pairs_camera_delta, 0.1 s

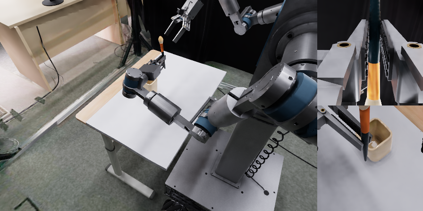R 54 -333 1013, -58 75 32, -36 -58 73, 93. L 20 -245 1046, 37 -54 75, -93 -14 35, 11. Camera 856, 0 -68 -73

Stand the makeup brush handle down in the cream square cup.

R: position x=-16 y=+8 z=-9 rotation rx=-0.8 ry=-0.8 rz=+0.2 | L: position x=+0 y=+0 z=+0 rotation rx=+0.0 ry=+0.1 rz=+0.0 grip=-11
